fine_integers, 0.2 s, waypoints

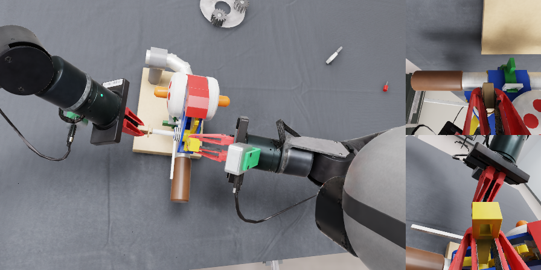R 306 74 205, 28 93 -24, 85 -13 51, 12. L 347 169 168, -10 -63 -77, 99 -16 1, 9. Camera 153 198 700, 31 -25 -92, -10 -97 24
30593,7425,20470,-13302,-17201,-15977,1180,34672,16881,16839,19803,16862,-7062,867

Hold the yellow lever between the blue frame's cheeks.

30594,7425,20471,-13299,-17198,-15971,0,34667,16837,16831,19792,16890,-7060,0
